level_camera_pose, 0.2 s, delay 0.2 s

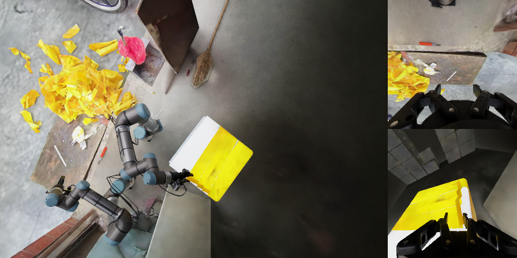R -26 1270 -269, 73 67 -13, -49 38 -79, 44. L -1033 1497 -359, -43 89 14, -33 -1 -94, 88. Camera 2109, 0 100 4, 100 0 0
R494817183573567487451538421044 L242874160457589514467499406088

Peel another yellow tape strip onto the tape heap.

R498821182573567486451538422004
